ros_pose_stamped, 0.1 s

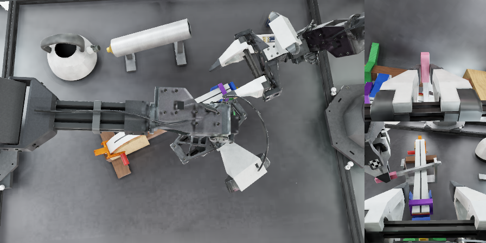R 92 -105 139, -31 93 -20, 95 31 0, 59. L -19 -62 101, 11 3 -99, -54 84 -3, 12. Camera -164 -5 782, 26 -2 -97, -7 -100 0
right_pose: {position: {x: 0.0915, y: -0.1051, z: 0.1385}, orientation: {x: -0.453, y: -0.628, z: -0.371, w: 0.512}}
right_gripper: {position: 0.0592}
left_pose: {position: {x: -0.0190, y: -0.0624, z: 0.1006}, orientation: {x: -0.280, y: 0.958, z: 0.001, w: 0.058}}
left_gripper: {position: 0.0118}

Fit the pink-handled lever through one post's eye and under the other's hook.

right_pose: {position: {x: 0.0916, y: -0.1050, z: 0.1387}, orientation: {x: -0.453, y: -0.628, z: -0.371, w: 0.512}}
right_gripper: {position: 0.0601}
left_pose: {position: {x: -0.0238, y: -0.0514, z: 0.1028}, orientation: {x: -0.246, y: 0.967, z: 0.003, w: 0.059}}
left_gripper: {position: 0.0000}
